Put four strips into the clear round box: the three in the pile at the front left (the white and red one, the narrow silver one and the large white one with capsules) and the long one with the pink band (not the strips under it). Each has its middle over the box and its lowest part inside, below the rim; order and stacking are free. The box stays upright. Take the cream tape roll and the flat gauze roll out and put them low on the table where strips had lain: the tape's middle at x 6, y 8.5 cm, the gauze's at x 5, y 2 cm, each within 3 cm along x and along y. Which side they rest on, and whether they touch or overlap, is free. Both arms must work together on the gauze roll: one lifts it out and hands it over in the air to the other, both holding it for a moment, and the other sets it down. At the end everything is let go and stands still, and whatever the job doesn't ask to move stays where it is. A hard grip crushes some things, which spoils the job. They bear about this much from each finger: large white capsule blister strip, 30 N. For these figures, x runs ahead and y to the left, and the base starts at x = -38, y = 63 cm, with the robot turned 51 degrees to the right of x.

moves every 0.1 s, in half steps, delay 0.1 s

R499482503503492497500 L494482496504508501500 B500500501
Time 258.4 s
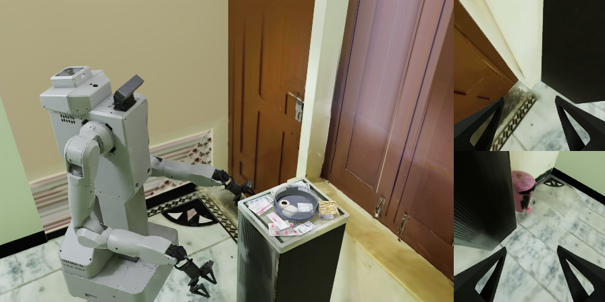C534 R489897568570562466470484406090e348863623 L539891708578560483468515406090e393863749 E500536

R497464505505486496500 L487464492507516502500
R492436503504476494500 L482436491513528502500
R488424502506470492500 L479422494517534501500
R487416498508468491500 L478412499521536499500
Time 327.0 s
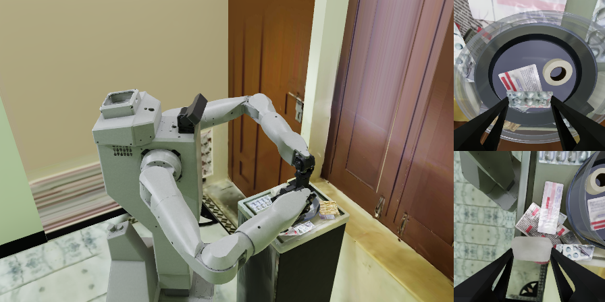C534 R561812578478594526577500563061e499763485 L584816620500600499445501584073e542757720 E494547

L501514496e501524494
L496522497
L498520498
L502510498
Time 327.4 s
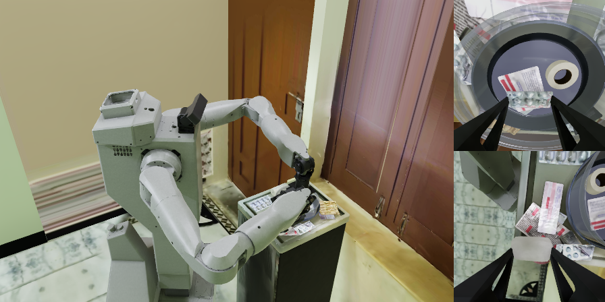C534 R561812578478594526577500563061e499763485 L584819620500600499445501584073e542760720 E494547

L502504498500500500514
L501500496500500500510
L501500496500500498505
L499500496
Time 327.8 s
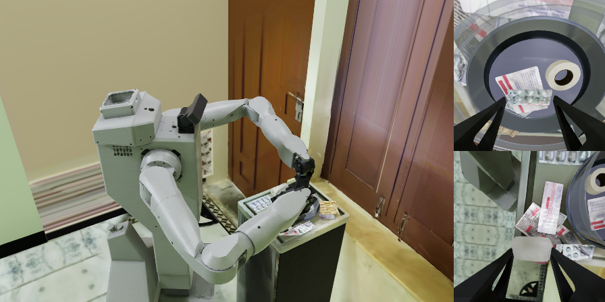C534 R561812578478594526577500563061e499763485 L584820620500600499445501584083e542760720 E494547

L499500496
hold
hold
hold
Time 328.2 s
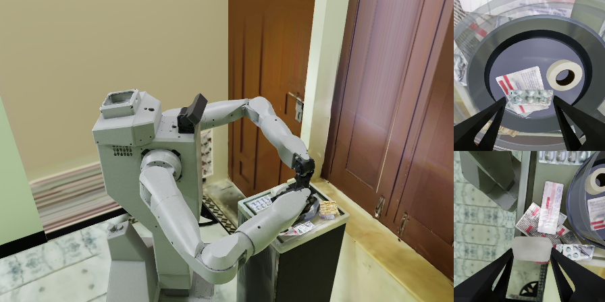C534 R561812578478594526577500563061e499763485 L584820620501600499445501584083e542760720 E494547

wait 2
L500480500
L500462500
L498434502
L494408503
L473420508501502496495
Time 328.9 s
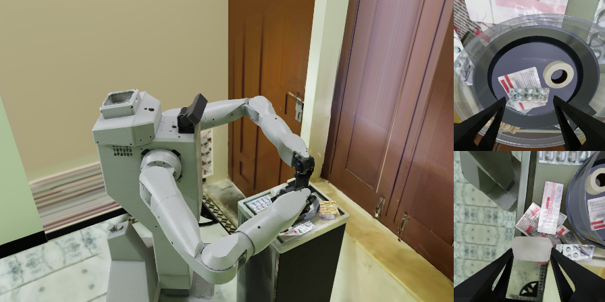C534 R561812578478594526577500563061e499763485 L582812619500600500446500584083e541757721 E494547

L450448519503504494495
L437474527503504496500
L435488529504504497500
L435492529505502495500e483472537
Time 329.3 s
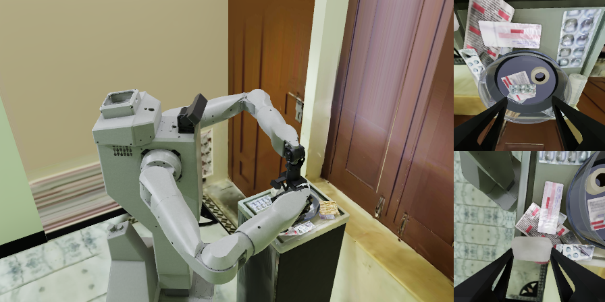C534 R561812578478594526577500563061e499763485 L571805622503600501449501586078e540752725 E494547

L431494527505504495500e482472535
L462486517
L462484515499502496500
L448490521501500494500
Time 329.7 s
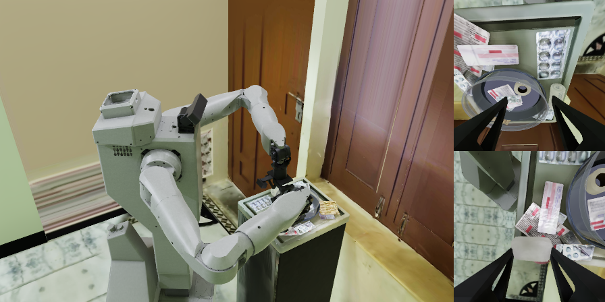C534 R561812578478594526577500563061e499763485 L561806626506600504451500587078e537750730 E494547

L429492526503504496500
L432504523503504496500
L440518522503504494500
L444522521
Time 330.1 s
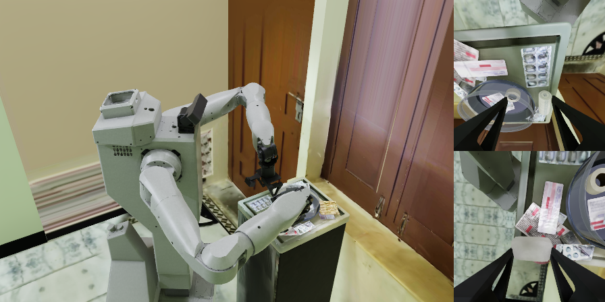C534 R561812578478594526577500563061e499763485 L547808630510599505454500589078e535749734 E494547

L470510514
L491516507
L502526502
L498532502
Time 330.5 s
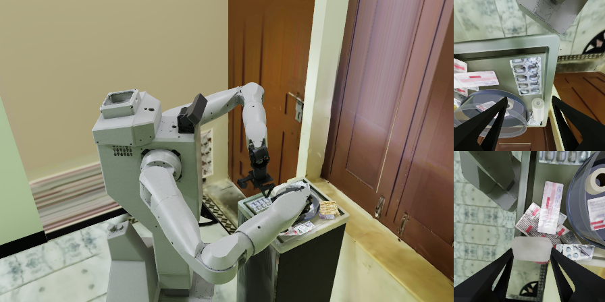C534 R561812578478594526577500563061e499763485 L543811631511599505455501589078e534750736 E494547

L499526504
L500518502
L502508502e500520500
L502508502e500522500
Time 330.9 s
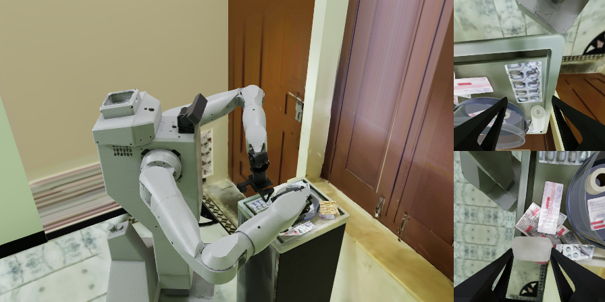C534 R561812578478594526577500563061e499763485 L543816631511599505455500589078e534753736 E494547

L498512502
L499514504
L500512502
L502508502
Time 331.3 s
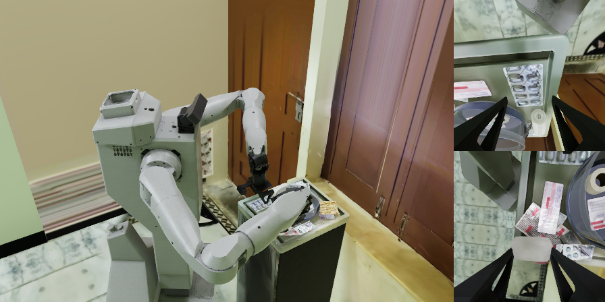C534 R561812578478594526577500563061e499763485 L542819631511599505455500589078e534757736 E494547

hold
Le498508500
L502496502e498508500
hold
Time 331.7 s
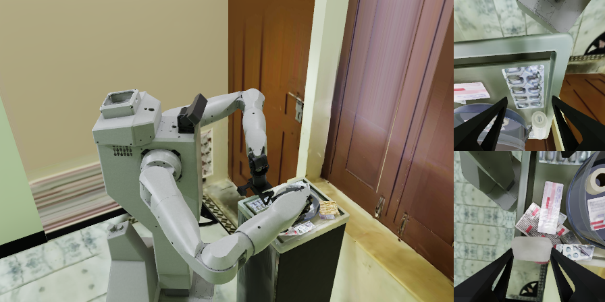C534 R561812578478594526577500563061e499763485 L543820631511599505455501589078e534758736 E494547

L501496504
L502494502
L502494502
L500496500
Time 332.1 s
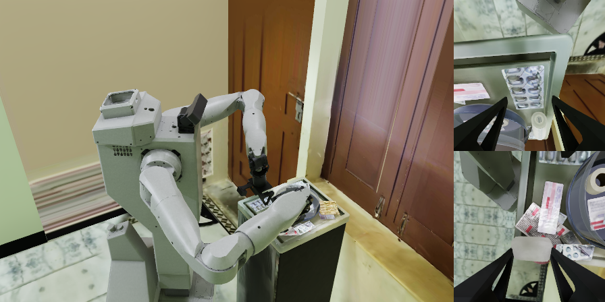C534 R561812578478594526577500563061e499763485 L543820631511599505454500589078e534758736 E494547

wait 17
L502502500500496500500
L504508497500492500500
L503510496500492500500
L503510494500492500500
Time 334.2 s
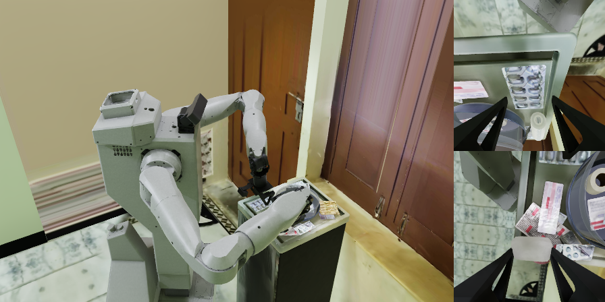C534 R561812578478594526577500563061e499763485 L544821631511599506450501587078e534759736 E494547

L501512492500492500500
L501510494500492500500
L499508496
L499506496
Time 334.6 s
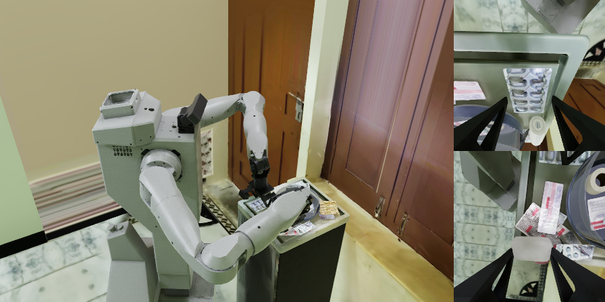C534 R561812578478594526577500563061e499763485 L544823631510599506445500584078e534761735 E494547

L499508496e499516496
L500500500
L500500500500500500500
hold
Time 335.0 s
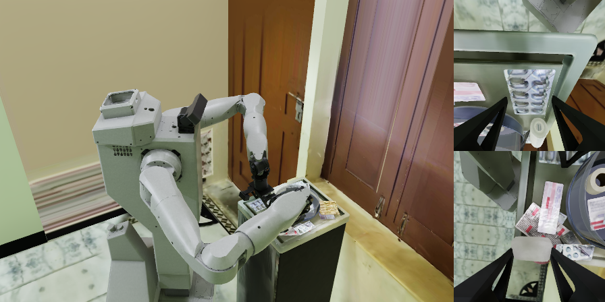C534 R561812578478594526577500563061e499763485 L544824630511599506445501584078e534763735 E494547

hold
L500496500
L500492500
L500494500500500500495
L500496500500500500495
L500496498500500500492
L500496498500500500492
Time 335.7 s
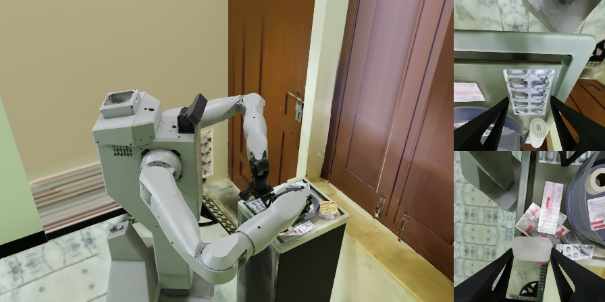C534 R561812578478594526577500563061e499763485 L544824631511599507445500584071e534763735 E494547

L500496498500500500492
L502496498500500500492
L502494500500500500494
L500496500500500500494
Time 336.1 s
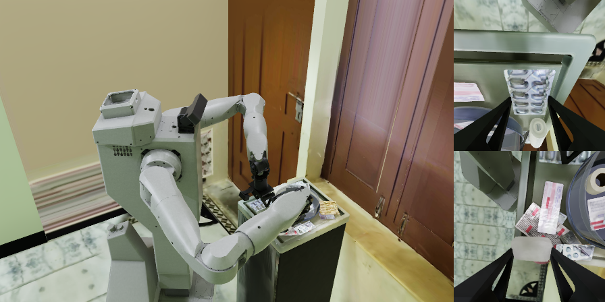C534 R561812578478594526577500563061e499763485 L544824631511599507445500584063e534763735 E494547

L500496498500500500495
L500496500500500500506
L500490500
L500482500
L494462503
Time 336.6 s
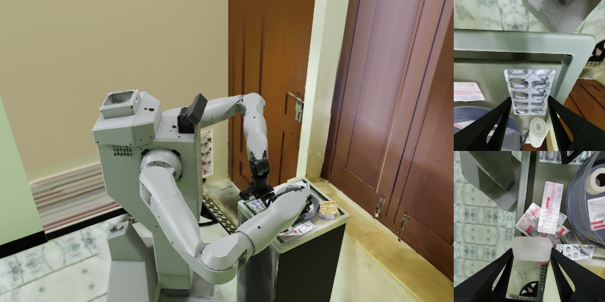C534 R561812578478594526577500563061e499763485 L544824631511599507445500584063e534762735 E494547

L488444504
L488426504
L489422508
L495428507e497436508
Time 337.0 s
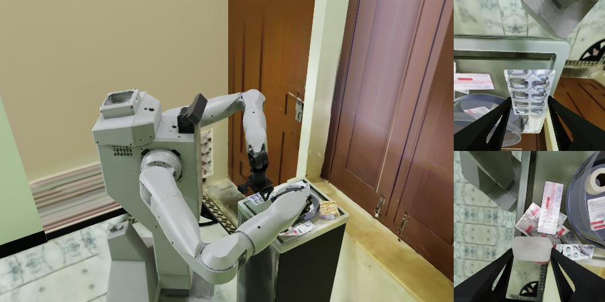C534 R561812578478594526577500563061e499763485 L542811631511599506445500584063e534755735 E494547

L499438504e497432504
L506458503
L506480501
hold
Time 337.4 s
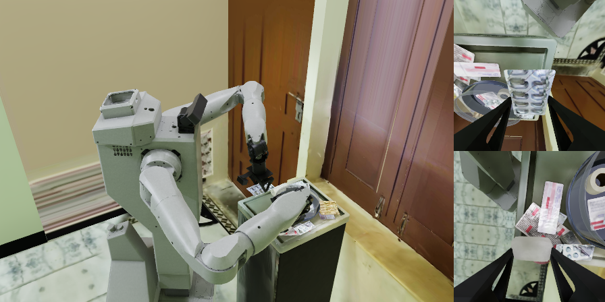C534 R561812578478594526577500563061e499763485 L542803631512599507445501584063e534747736 E494547

L499502504
hold
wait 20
L515498494
L531498488498498500500
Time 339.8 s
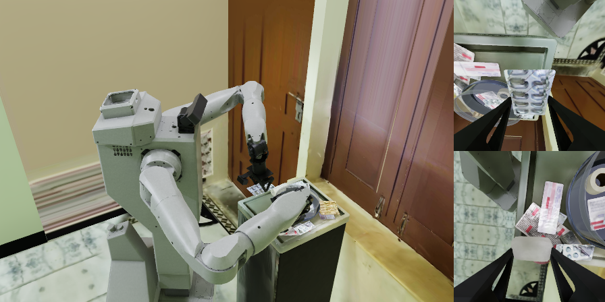C534 R561812578478594526577500563061e499763485 L542803631512599507445501583063e534748735 E494547

L552498481498496502500
L563500473498494502500e514486472
L547500478e513480476
L548498480500496500500
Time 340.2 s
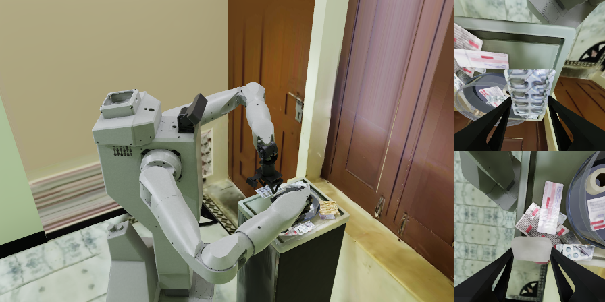C534 R561812578478594526577500563061e499763485 L553805628509599506440501580063e536748732 E494547

L559490474498496502500
L571494472498494502500
L567496471498494500500
L565500471498496502500
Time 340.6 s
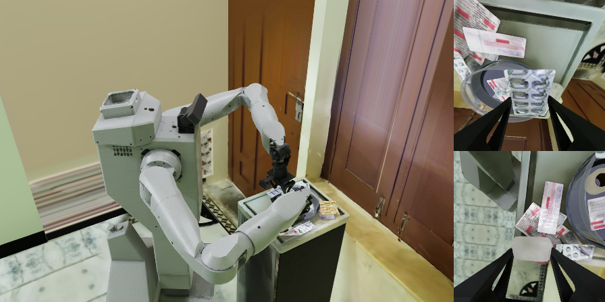C534 R561812578478594526577500563061e499763485 L564804625508599506438501578063e538747728 E494547

L563500470496496503500
L565506469496494503500
L565512471498494502500
L553514475498494502500
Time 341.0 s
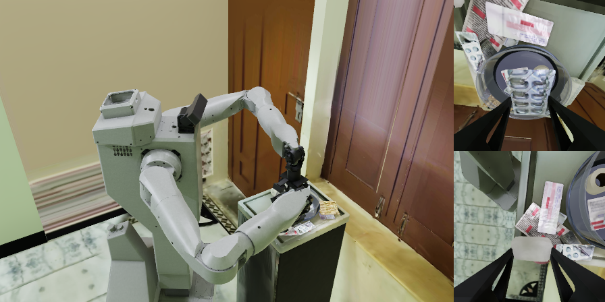C534 R561812578478594526577500563061e499763485 L579805620506600504434501575063e541749721 E494547

L530526480
L513536488
L505538491
L501528494
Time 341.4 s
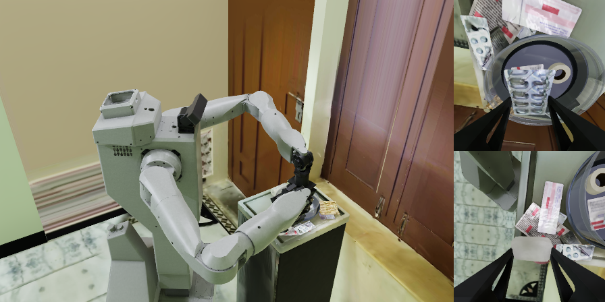C534 R561812578478594526577500563061e499763485 L584810618505600503432501574063e543752717 E494547

L503518494
L501514496
L501512494
L499512494e501520496
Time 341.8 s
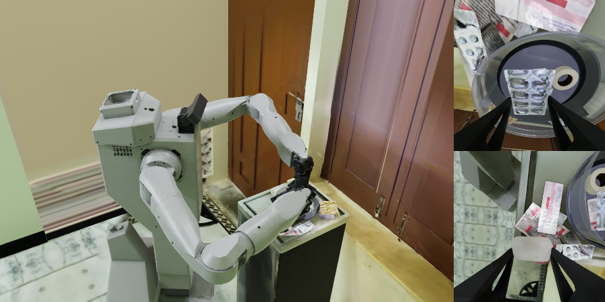C534 R561812578478594526577500563061e499763485 L584815617505600503432501574063e543755717 E494547

L499512496e501522496
L496516497
L498514498
L500508498
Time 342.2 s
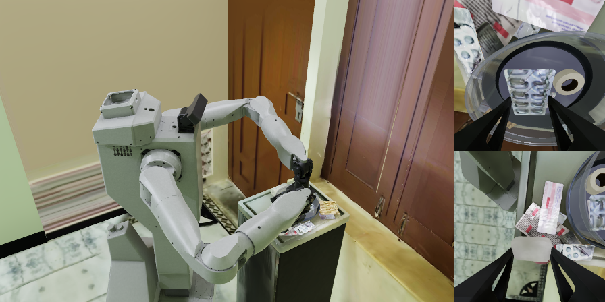C534 R561812578478594526577500563061e499763485 L584818617505600503433501574063e543758717 E494547

L500502498500502500514
L499498496500502500510
L499496496500502500505
L501496496
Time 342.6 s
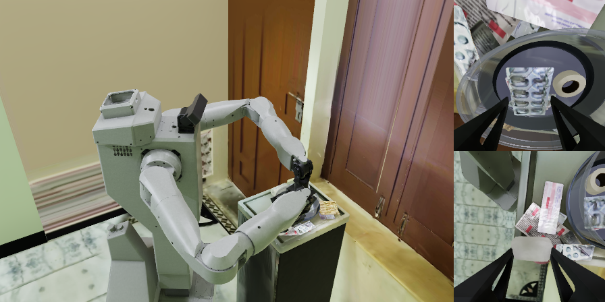C534 R561812578478594526577500563061e499763485 L584819617505600503433501574073e543759716 E494547

L501496496
L499496496
L498496498
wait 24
L500480500
L500462500
L499442504
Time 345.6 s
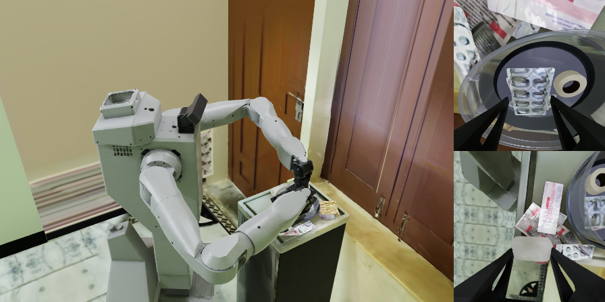C534 R561812578478594526577500563061e499763485 L584818617504600504433500574073e543757716 E494547

L497420506
Re500482498 L499434508
Re500480498 L486458532
R504490499 L469472553
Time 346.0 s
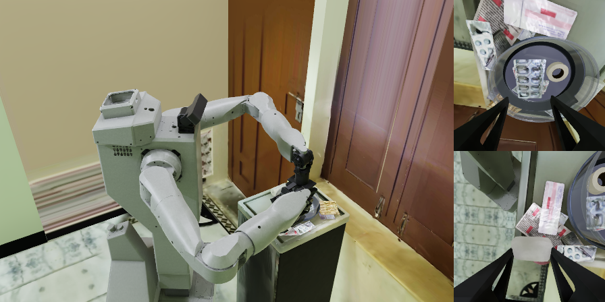C534 R561813578477594526577501563061e499762485 L583805618507600502434503575073e542752720 E494547

R502492502 L460478566
R491500509500498498500 L465478567e469472567
R485500520497494496500 L462482566e464472565
R479500527496492497500 L464478563
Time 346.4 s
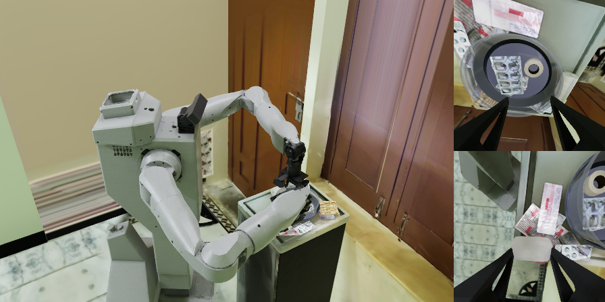C534 R560811579479594526576499565061e499761485 L574804631504600504435500576073e537750731 E494547

R475498538493490493500 L464478565
R466498551491486491500 L461482568
R462496560491484491500 L460484566
R460496562490482489500 L462484566
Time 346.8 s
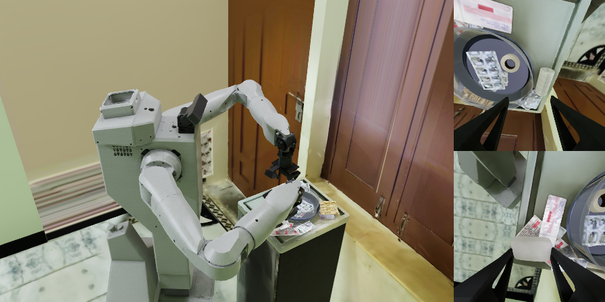C534 R554811587483597519571499570061e503760488 L566801643505600503435501576073e529748743 E494547

R460496562490482487500 L462482564
R456496566490482487500 L462482564
R470498546493488493500 L475486542
R476500550493486493500 L476488544
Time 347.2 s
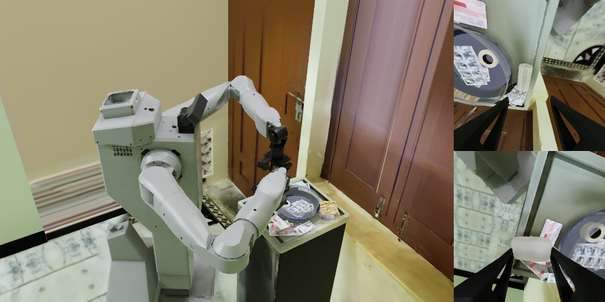C534 R546811599488599512562498578061e510759493 L559799654505600503433501575073e520748754 E494547

R480506559489484489500 L466486549
R477506570488482487500 L460484562
R477502554493486493500 L476486544
R485512542493488495500 L479488537
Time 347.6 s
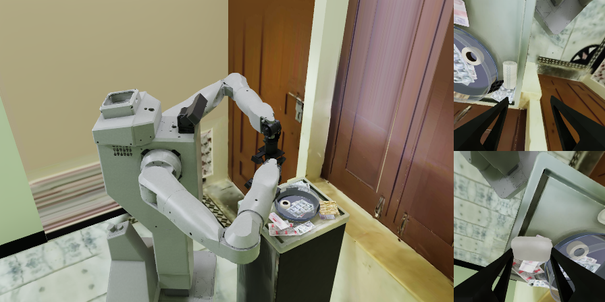C534 R543812610495600506554498584061e518758501 L553798663505600503433501574073e512748761 E494547

R495522535493490493500 L476490533
R497526537493490493500 L475488538
R494516531494492497500 L484488530
R496518517 L487490522
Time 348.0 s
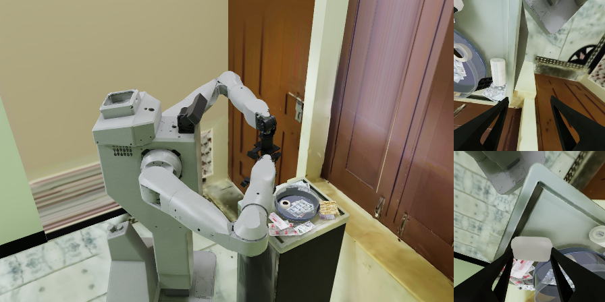C534 R542816616499600501548499588061e524758508 L549797669505600503433501574073e506748767 E494547

R499522506e505516507 L488492518
R500522500e500520502 L488492516
R496524501 L492492515
R496512499 L495494509
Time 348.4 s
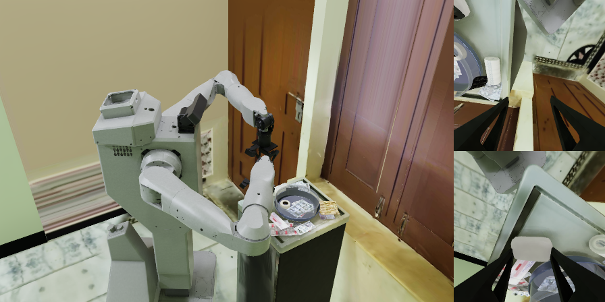C534 R542819617499600501548500588061e525760510 L547796672505600503433501574073e502749769 E494547

R500508498 L499494504
R502512498 L498494502
R500516498 L498494500
R500514500 L498494500
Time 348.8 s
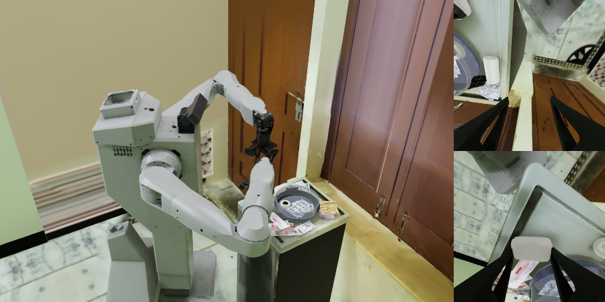C534 R542821617500600500548500588061e525762510 L547796672505600503433501574073e502749769 E494547

R500510498500500500514e498510500 L498494502
R500504498500500500513e498508498 L498496502
R498502498500500500508 L500496500
hold
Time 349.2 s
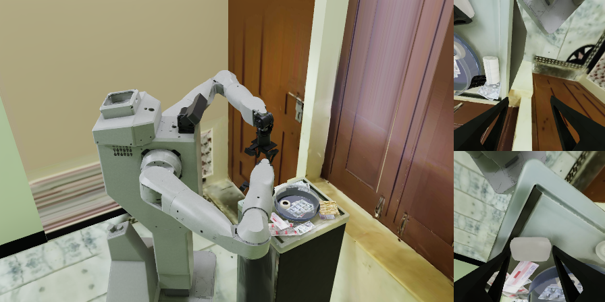C534 R542823617500600501548499588073e525764510 L547796673505600503433501574073e501749770 E494547

hold
hold
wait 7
R500478500
R500458500
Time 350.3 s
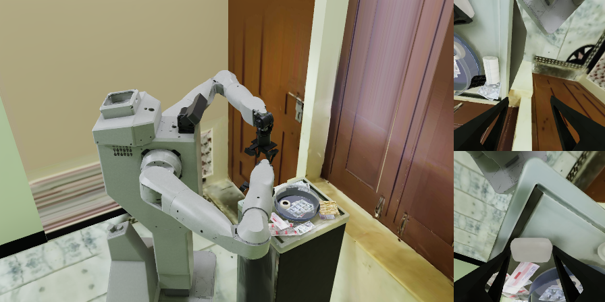C534 R542823617500600501548500588073e525763510 L547796673505600503433501574073e501749770 E494547

R502424502
R506402503
R534422510502494504495
R556452515503488508495e517458520
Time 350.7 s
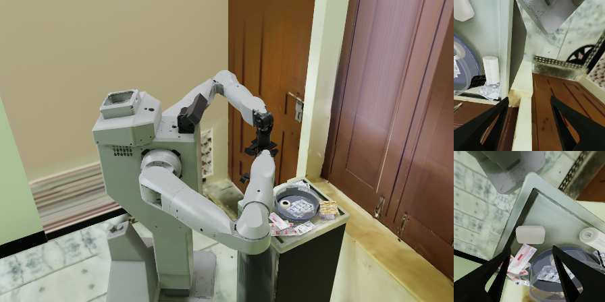C534 R544807618499600501546499589072e526757511 L547796673505600503433501574073e501749770 E494547

R567472518504490512492e519464526
R564482524504488512492
R570486527505484509492
R564496526506484511500
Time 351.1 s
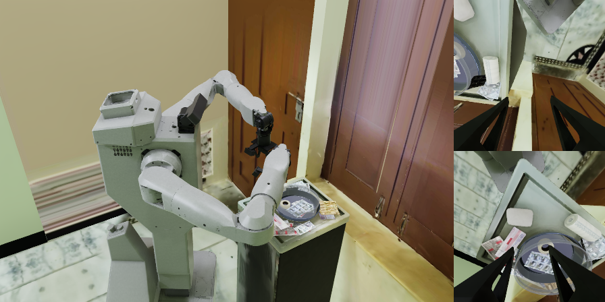C534 R558804621491600503537500593059e529753516 L547796673505600503433501574073e501749770 E494547

R545500518503490510500e518486528
R526518513503494506500e513490521
R519524510502494502500
R518522512
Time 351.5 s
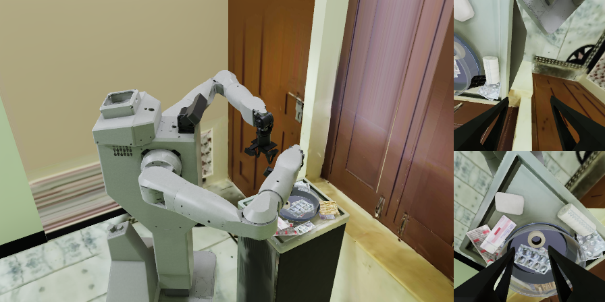C534 R565807623486599504533501595058e532752520 L547796673505600503433501574073e501749770 E494547

R515524510501498504500
R509524507
R505512505
R501508504
